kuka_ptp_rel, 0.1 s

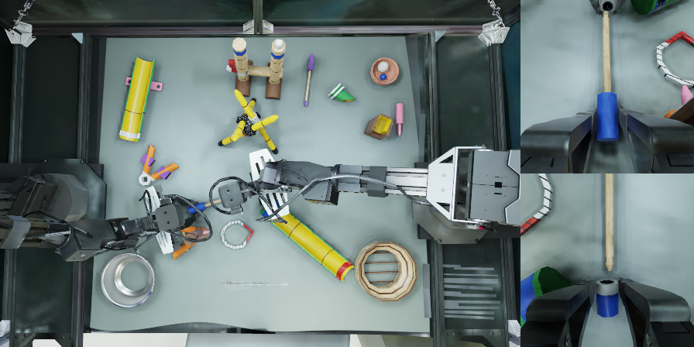R joints -7 23 12 8 42 -29, 31 -7 12, -7 23 -97, 95 31 0, 22. L joints -22 3 66 122 33 -157, -18 151 12, 22 -71 -67, -95 -30 0, 17. Camera 3 -2 854, 7 0 -100, 0 -100 0

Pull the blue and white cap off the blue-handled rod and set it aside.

R: PTP_REL {A1 0.01, A2 0.10, A3 -0.10, A4 0.01, A5 0.02, A6 -0.01}
R: GRIP(0.0)
L: GRIP(0.3)
